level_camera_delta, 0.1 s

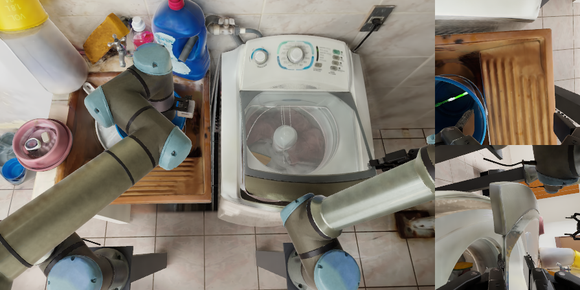R 530 894 258, -95 31 -4, -31 -94 15, 24. L -150 779 315, -6 99 -15, -7 -16 -98, 88. Camera 991, 1 94 34, 100 -1 0

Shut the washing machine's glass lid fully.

R500533494511500496501 L500500500500500500500
